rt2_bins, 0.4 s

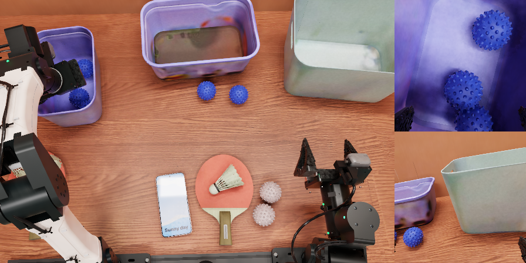R 242 -258 183, 100 0 -3, -1 -99 -16, 93. L 449 362 115, 39 2 -92, 34 -93 13, 81. Camera 20 34 893, 35 -1 -94, -3 -100 0

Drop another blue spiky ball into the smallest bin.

0 128 128 128 128 128 128 2 128 128 128 128 128 128 31
